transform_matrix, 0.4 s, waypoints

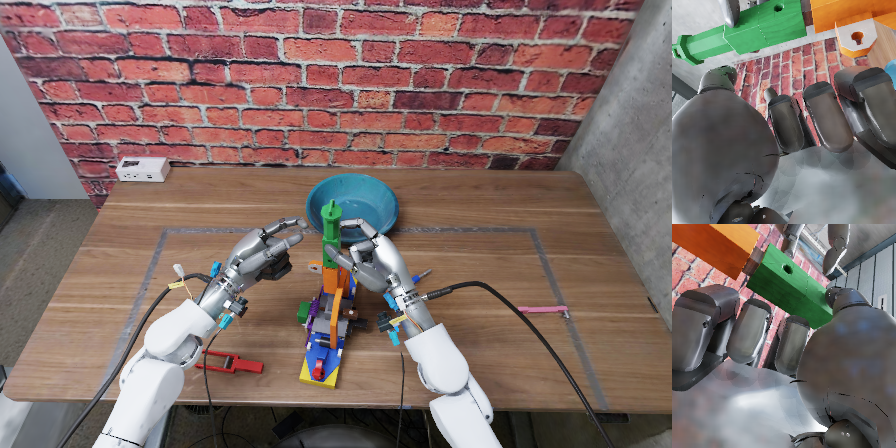R 504 25 316, 20 94 26, -98 20 3, 25, tips -19 -139 246, -17 -174 247, -3 -137 150, 18 -140 143, 34 -151 127. L 526 83 308, 4 -93 37, 91 -12 -40, 37, tips -48 142 238, -46 187 238, -19 146 142, 0 150 131, 19 159 122. Camera 41 8 890, 66 1 -75, 2 -100 0
right matrix: 0.026 -0.979 0.202 0.504 0.263 0.202 0.943 0.025 -0.964 0.029 0.263 0.316; gripper: 0.025; thumb: -0.019 -0.139 0.246; index: -0.017 -0.174 0.247; middle: -0.003 -0.137 0.150; ring: 0.018 -0.140 0.143; little: 0.034 -0.151 0.127
left matrix: -0.419 0.907 0.037 0.526 -0.352 -0.125 -0.928 0.083 -0.837 -0.401 0.372 0.308; gripper: 0.037; thumb: -0.048 0.142 0.238; index: -0.046 0.187 0.238; middle: -0.019 0.146 0.142; ring: 0.000 0.150 0.131; little: 0.019 0.159 0.122

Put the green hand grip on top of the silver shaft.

right matrix: 0.021 -0.977 0.211 0.504 0.253 0.209 0.945 0.025 -0.967 0.033 0.251 0.314; gripper: 0.046; thumb: -0.023 -0.131 0.249; index: -0.020 -0.182 0.250
left matrix: -0.417 0.908 0.037 0.526 -0.351 -0.123 -0.928 0.083 -0.839 -0.400 0.370 0.307; gripper: 0.040; thumb: -0.047 0.144 0.238; index: -0.046 0.186 0.238
